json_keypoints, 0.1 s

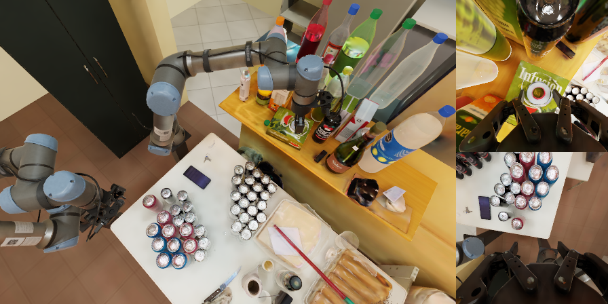R 281 -143 344, -3 0 -100, 19 -98 -1, 88. L 604 581 428, 14 10 -99, 57 -82 0, 67. Camera 710 6 1180, -28 34 -90, 75 66 1
{"right": {"points": [284.3, -142.5, 463.9, 270.9, -89.7, 344.2, 291.6, -195.3, 343.7]}, "left": {"points": [587.4, 569.4, 546.3, 629.1, 545.2, 428.0, 579.6, 617.3, 428.1]}}

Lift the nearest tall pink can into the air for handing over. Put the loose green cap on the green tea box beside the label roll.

{"right": {"points": [284.8, -97.7, 412.0, 266.4, -47.1, 292.0, 299.8, -149.5, 292.1]}, "left": {"points": [573.1, 564.5, 570.0, 610.1, 548.3, 452.1, 573.9, 605.3, 452.2]}}
